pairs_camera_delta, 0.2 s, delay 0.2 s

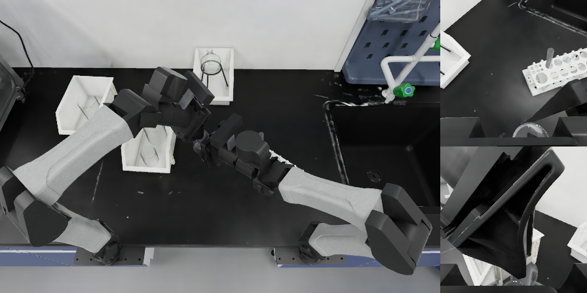R -52 -5 761, -77 -44 46, 62 -67 41, 40. L -64 -37 743, 58 5 81, 55 71 -44, 29. Camera 827, 0 -52 -86

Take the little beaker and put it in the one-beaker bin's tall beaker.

R: grip=-11 | L: position x=-2 y=+0 z=+2 rotation rx=+0.0 ry=-1.2 rz=-0.7 grip=-1
